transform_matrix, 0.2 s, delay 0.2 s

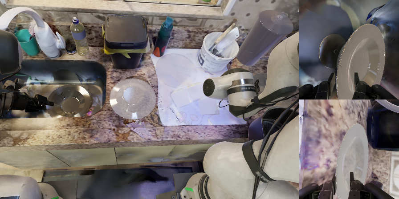R 416 -636 60, 16 -88 -44, 6 -44 90, 26. L 454 378 -117, 17 -72 -67, 16 -65 74, 40. Camera -16 0 844, 46 -13 -88, -7 -99 11
right matrix: 0.985 0.060 0.159 0.416 0.169 -0.440 -0.882 -0.636 0.017 0.896 -0.443 0.060; gripper: 0.026
left matrix: 0.972 0.160 0.170 0.454 0.234 -0.653 -0.720 0.378 -0.004 0.740 -0.673 -0.117; gripper: 0.040

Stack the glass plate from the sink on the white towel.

right matrix: 0.984 0.085 0.154 0.418 0.176 -0.466 -0.867 -0.647 -0.002 0.881 -0.473 0.048
left matrix: 0.974 0.157 0.162 0.454 0.226 -0.662 -0.715 0.380 -0.005 0.733 -0.680 -0.120; gripper: 0.036
